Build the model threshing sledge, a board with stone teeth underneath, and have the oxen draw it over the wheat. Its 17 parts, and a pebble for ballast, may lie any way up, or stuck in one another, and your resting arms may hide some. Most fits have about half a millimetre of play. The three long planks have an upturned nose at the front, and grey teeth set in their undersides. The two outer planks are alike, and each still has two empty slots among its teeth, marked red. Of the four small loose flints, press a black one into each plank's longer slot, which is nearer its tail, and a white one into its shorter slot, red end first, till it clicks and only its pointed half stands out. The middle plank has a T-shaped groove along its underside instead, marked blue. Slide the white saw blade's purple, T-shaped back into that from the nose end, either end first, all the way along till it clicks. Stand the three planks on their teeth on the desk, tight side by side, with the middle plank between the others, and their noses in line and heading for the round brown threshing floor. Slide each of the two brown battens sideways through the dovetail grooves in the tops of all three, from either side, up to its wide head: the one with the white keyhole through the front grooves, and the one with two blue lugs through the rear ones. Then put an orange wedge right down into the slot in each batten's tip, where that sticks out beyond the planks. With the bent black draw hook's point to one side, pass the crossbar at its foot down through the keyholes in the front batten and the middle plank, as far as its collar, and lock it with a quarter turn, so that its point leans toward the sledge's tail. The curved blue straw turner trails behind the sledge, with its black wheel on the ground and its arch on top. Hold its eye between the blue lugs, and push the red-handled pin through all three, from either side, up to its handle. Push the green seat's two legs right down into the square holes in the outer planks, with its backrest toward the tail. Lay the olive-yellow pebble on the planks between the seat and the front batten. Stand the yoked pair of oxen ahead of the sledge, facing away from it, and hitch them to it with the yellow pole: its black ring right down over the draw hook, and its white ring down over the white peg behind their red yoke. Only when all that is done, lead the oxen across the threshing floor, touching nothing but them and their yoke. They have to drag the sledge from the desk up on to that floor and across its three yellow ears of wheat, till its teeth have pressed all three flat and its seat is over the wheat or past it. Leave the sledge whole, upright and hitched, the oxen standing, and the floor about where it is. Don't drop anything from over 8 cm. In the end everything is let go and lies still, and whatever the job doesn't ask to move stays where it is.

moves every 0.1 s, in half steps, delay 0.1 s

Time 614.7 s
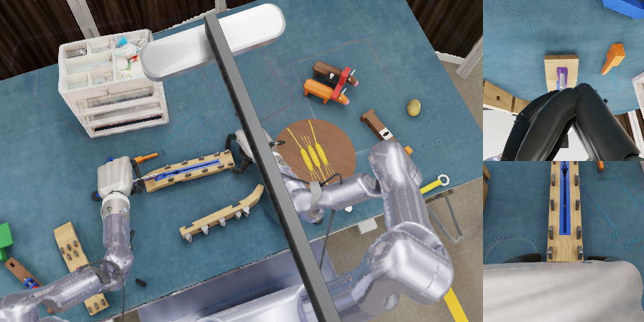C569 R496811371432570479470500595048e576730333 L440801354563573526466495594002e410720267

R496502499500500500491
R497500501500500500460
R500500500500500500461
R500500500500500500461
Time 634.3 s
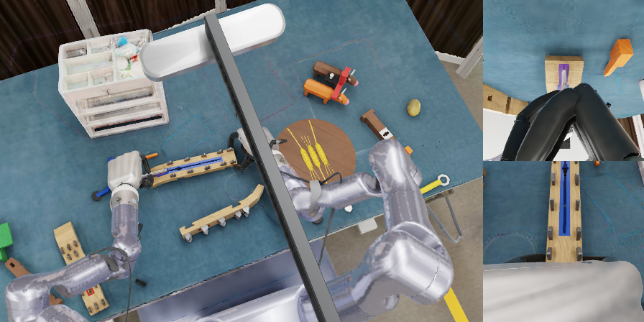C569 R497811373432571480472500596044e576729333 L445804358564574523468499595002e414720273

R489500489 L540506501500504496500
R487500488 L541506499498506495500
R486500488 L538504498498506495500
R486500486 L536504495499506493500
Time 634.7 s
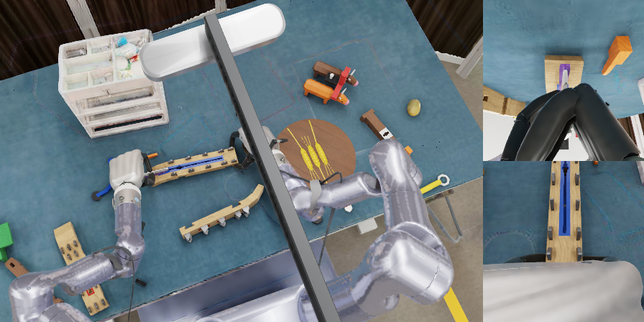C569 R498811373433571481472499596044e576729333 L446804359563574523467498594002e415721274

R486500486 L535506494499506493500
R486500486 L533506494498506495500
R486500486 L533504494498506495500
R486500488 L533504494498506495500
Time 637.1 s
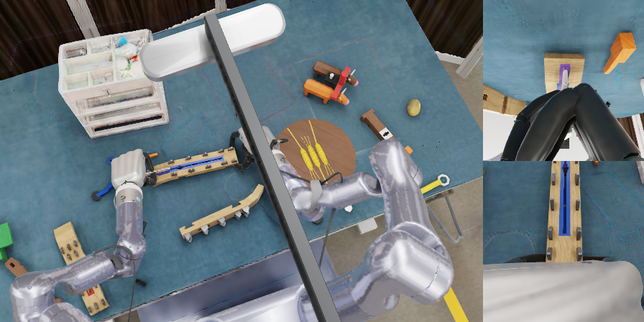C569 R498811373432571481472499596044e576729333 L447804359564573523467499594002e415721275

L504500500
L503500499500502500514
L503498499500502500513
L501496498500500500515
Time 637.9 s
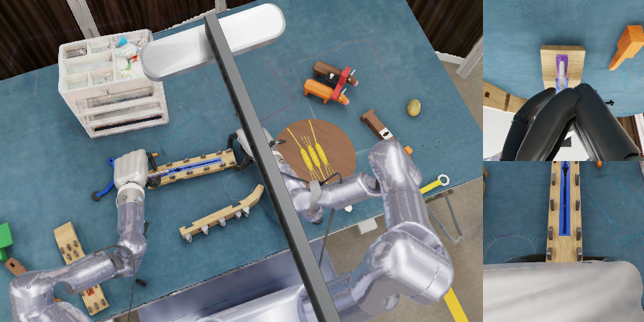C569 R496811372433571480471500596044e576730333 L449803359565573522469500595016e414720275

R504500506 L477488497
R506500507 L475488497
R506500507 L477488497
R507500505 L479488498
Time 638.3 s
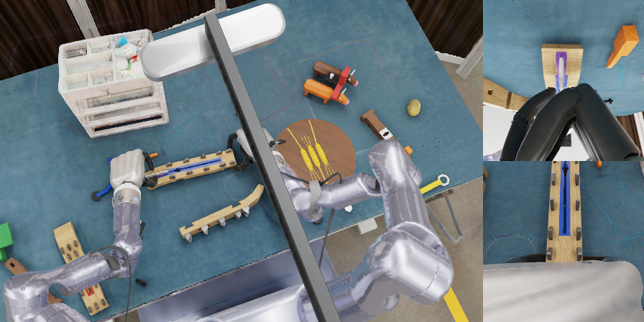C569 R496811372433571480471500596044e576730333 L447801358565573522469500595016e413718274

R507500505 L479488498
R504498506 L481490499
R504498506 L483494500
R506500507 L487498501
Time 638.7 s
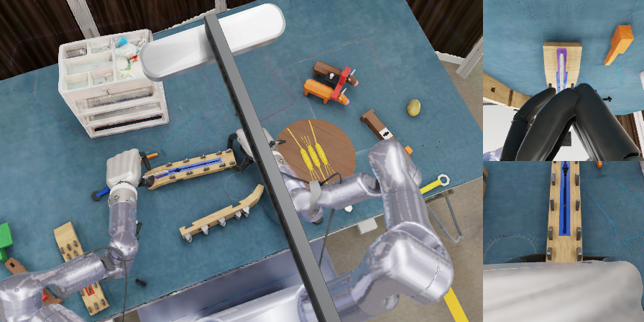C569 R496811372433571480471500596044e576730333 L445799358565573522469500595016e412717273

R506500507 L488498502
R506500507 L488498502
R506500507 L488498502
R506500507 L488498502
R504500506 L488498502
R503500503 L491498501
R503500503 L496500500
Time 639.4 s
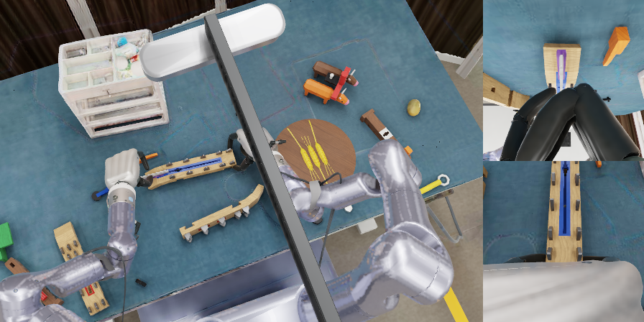C569 R496811372433571480471500596044e576730333 L444799358564573522468499595016e411716273

R505500504
R503498503
hold
R503500503
R503500503
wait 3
L496496500498500499527
L493492501499500497527
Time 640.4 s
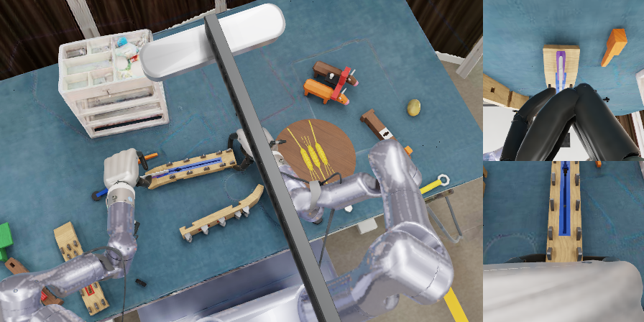C569 R497811372433571480471500596044e576730333 L444799358564573522468500595029e411715273

L479480509494500493528
L467472513489502489518
L443476518482508497509
L429488517475512503500
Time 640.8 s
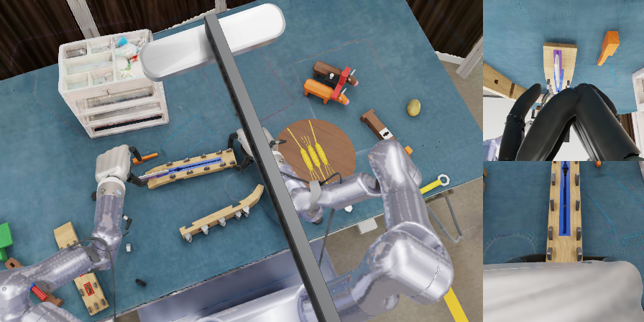C569 R497811372433571480471499596044e576730333 L438796359568572514470510595052e409707275

L449490514483510504500
L472512510490506503500
L488538502491504501500
L496532499494502500500
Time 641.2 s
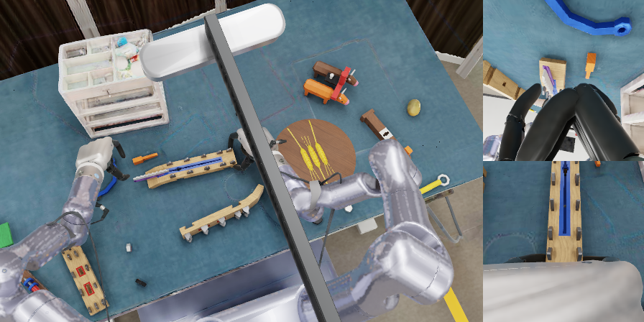C569 R497811372433571480471499596044e576730333 L429799361567574504474519595052e410700280

L509522499
L514520503
L518514503
L520504504
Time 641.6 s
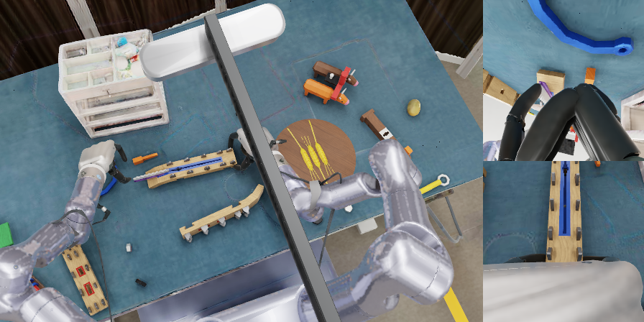C569 R497811372433571480471499596044e576730333 L431803361567574503474520595052e412703282

L517500507
L520502504
L516502502
L519504501
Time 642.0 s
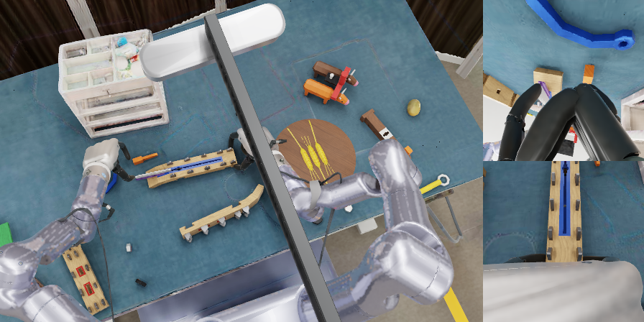C569 R497811373433571480471499596044e576729333 L432803363567575503474519595052e413703283

L523504503
L522502500
L525502501
L530504501
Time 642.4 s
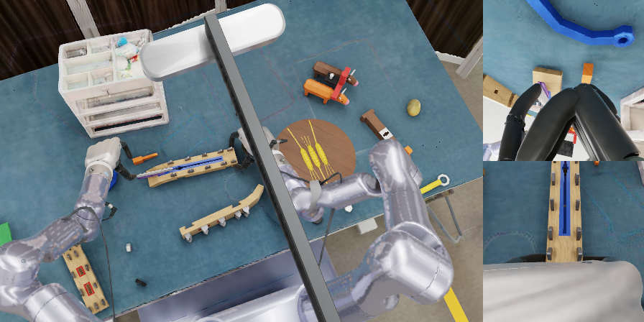C569 R497811373433571481472499596044e576729333 L435803363567574503474520595052e414703284

L516502502
L506502500
hold
hold
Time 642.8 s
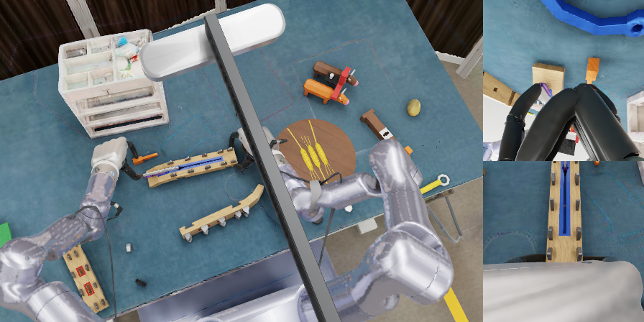C569 R497811373433571481472499596044e576729333 L437803364567574503475520595053e415704286

hold
L516502504
L529502507
L538502509
L538504509
L538504509
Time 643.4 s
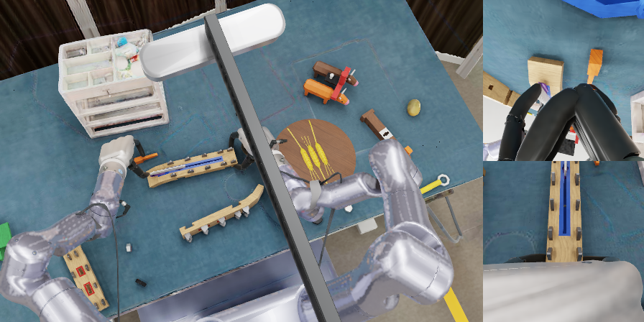C569 R497811373433571481472499596044e576729333 L442804365567574503474520595053e418704288

L538504509
L535502510
L536502508
L536504508
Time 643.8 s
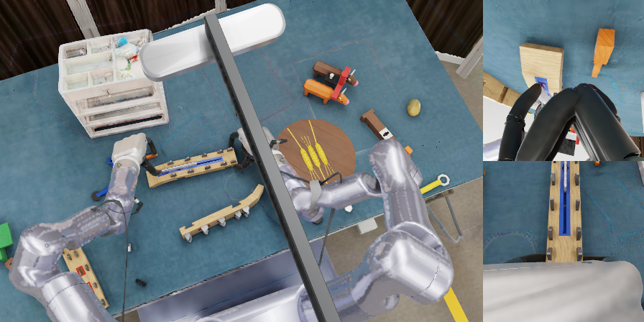C569 R497811373433571481472499596044e576729333 L450805367568574503474520595053e423705292

L536504508
L535504510
L535504510
L540504507
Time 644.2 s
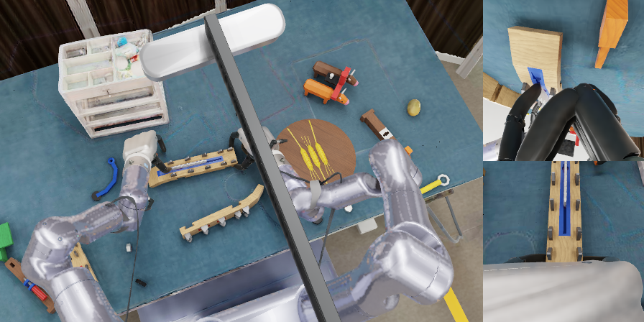C569 R498811373433571481472499596044e576729333 L454805369567575504473519595053e426705294

R497500497 L500500500500500500500
L500500500
L494500500
hold
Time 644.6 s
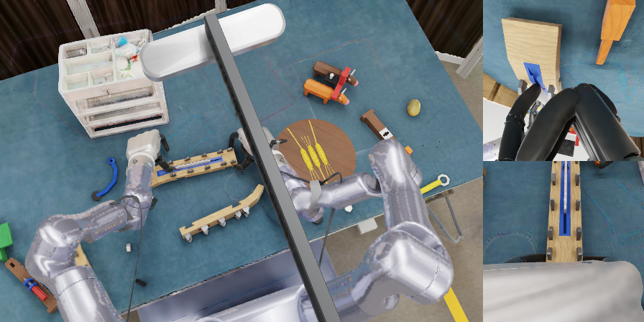C569 R497811373433571480472499596044e576729333 L456805369567574503474519594053e427706295

hold
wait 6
L504500501
L509500504
L516500504
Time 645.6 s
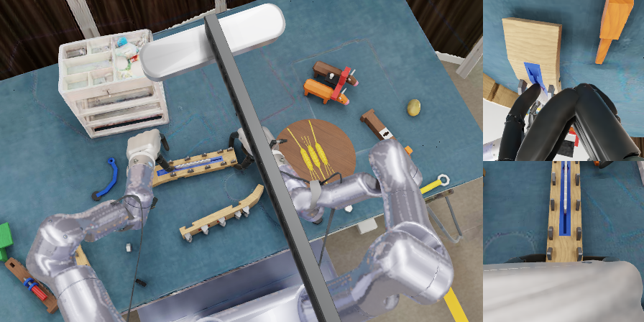C569 R497811373433571481472499596044e576729333 L456805370566575504473519594053e428706296

L522502504
L526502504
L530504501
L530504499
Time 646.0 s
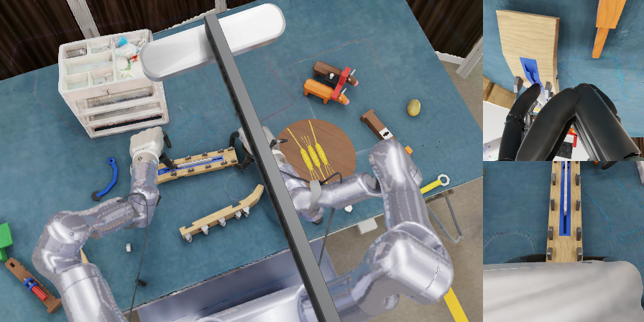C569 R497811373433571481472499596044e576729333 L458805371566575505472518594053e430706297

L528504500
L528504500
L527504498
L525504497
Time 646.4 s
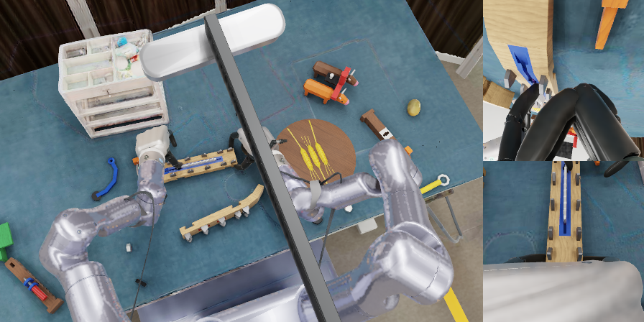C569 R497811373433571481472499596044e576729333 L461805372565576505472518594053e432707298

L526504495
L526504495
L527506496
L526506493
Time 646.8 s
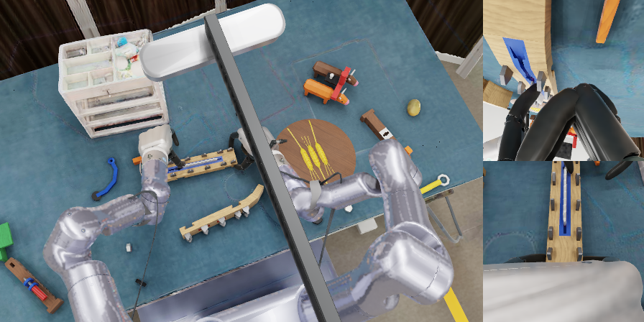C569 R497811373433571481472499596044e576729333 L463805373565576505472517594053e434707299

L521506491
L518504492
L518504492
L518504492
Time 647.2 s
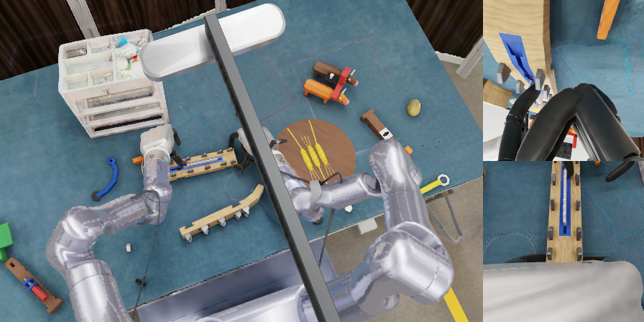C569 R497811373433571481472499596044e576729333 L463805373565576505472517594054e434707299

L516506491
L516506491
L516504491
L516504491
L516504491
L516504491
L516504491
L514504493
L514504493
L514504493
L514504493
L514504493
L507504494
L500502496
L494502498
L490502498
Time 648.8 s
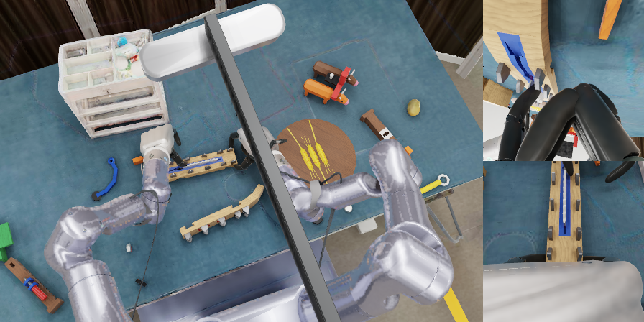C569 R497811373433571480471499596044e576729333 L463805373566575504473519594054e434707299

L487500499
L484500496
L479500494
L481500494
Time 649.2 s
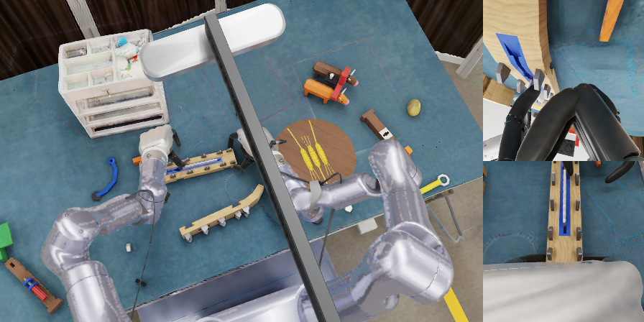C569 R497811372433571480471499596044e576730333 L462805372567574503474519595054e432707298

L485502494
L490502494
L489502496
L491502496
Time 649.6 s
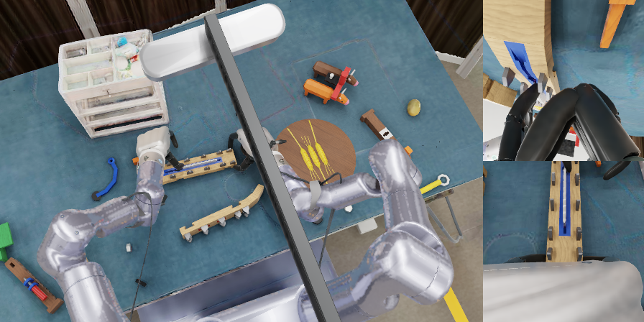C569 R497811372433571480471499596044e576730333 L461805371567574504474519595054e431706297

L493502497
L494502500
L494502500
L494502500
L494502500
L494502500
L494502498
L496500499
hold
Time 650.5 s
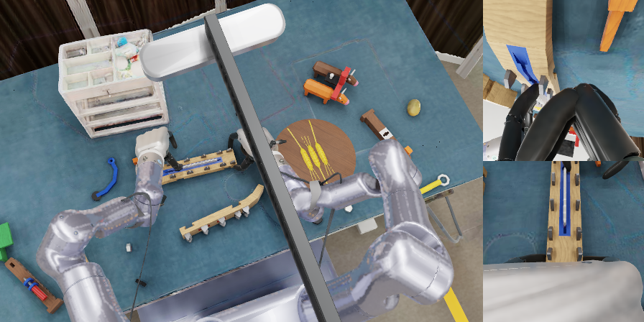C569 R497811372433571480471499596044e576730333 L460805371567574504473519595054e431706297

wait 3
L497500497
L499500493
L500500496
hold
L503498503
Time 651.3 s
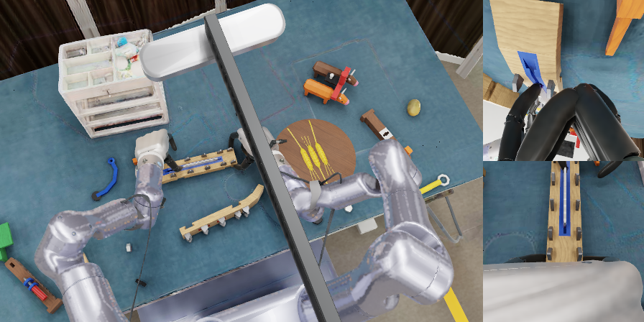C569 R497811373433571481472499596044e576730333 L460806370567575503473519594054e430706297

L507498505
L511500504
L514500503
L516500502
